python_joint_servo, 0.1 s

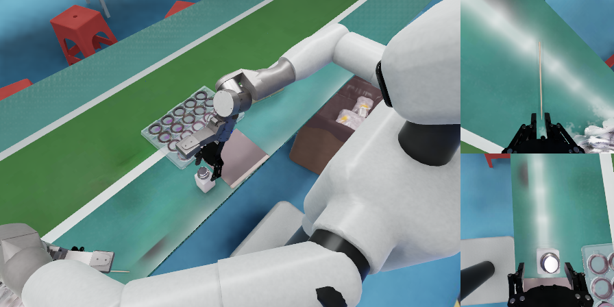R joints 83 12 -97 -86 63 53 21, 379 137 131, 2 43 -90, 100 -5 0, 70. L joints -87 54 125 -37 23 -61 -32, 439 574 44, 0 0 -100, -66 75 0, 14. Camera 67 351 821, 37 -38 -85, -72 -70 0
right.servo_j([1.446, 0.205, -1.697, -1.505, 1.103, 0.929, 0.361])
right.gripper.move(0.070)
left.servo_j([-1.513, 0.948, 2.188, -0.641, 0.397, -1.069, -0.566])
left.gripper.move(0.014)

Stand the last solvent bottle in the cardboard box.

right.servo_j([1.463, 0.187, -1.716, -1.453, 1.082, 0.901, 0.403])
